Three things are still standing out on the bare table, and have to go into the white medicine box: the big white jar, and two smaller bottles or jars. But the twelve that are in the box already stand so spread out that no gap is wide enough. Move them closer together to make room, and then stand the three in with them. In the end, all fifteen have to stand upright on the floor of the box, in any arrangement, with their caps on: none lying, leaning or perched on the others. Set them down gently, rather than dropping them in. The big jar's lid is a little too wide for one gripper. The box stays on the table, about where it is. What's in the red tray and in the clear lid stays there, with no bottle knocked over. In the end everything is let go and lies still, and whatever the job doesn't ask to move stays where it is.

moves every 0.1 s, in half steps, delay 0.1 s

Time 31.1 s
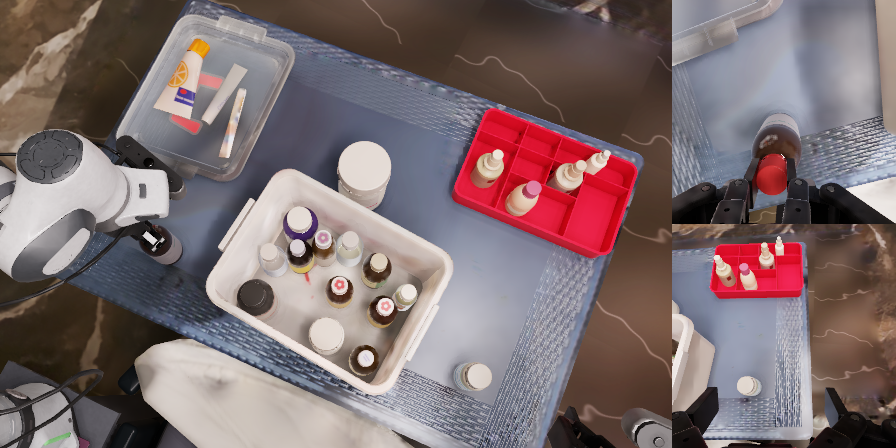C575 R573680239518588544591502458088e496634108 L417743312500600500577500436025e362606233

L505502503499500498475
L504490501
L504480501
L502460499
L502442499
L499406496498498501490
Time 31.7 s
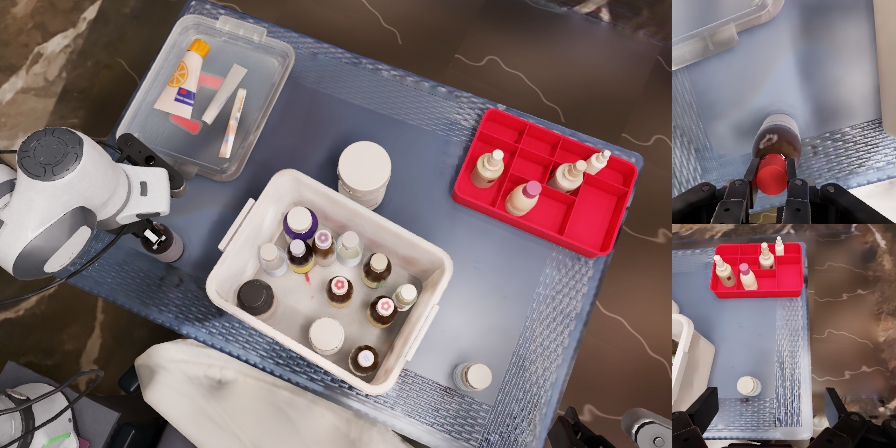C575 R573680239518588544591502458088e496634108 L418742313500600500577500436025e362606233

L498374492498496501490
L496344489499494498490
L498326486501492497490
L508322479501490497490
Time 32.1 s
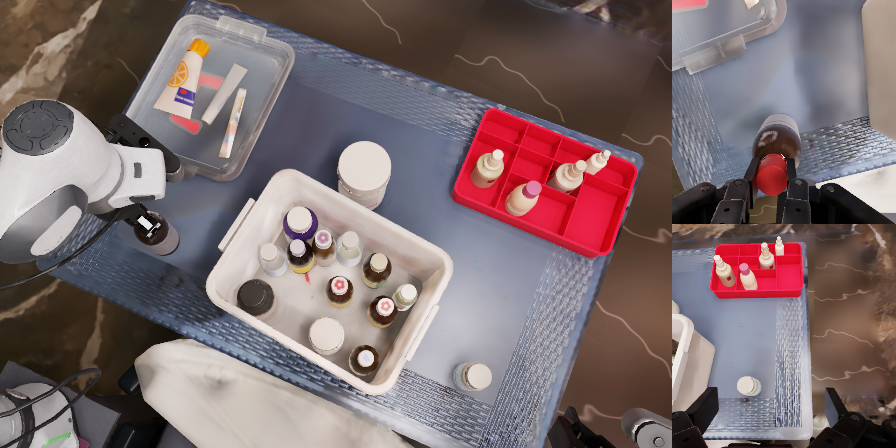C575 R573680239518588544591502458088e496634108 L418728314499600499577500436025e358607228

L517324474502490499490
L541336464502488499490
L560348458501488502490
L569372455499488503490
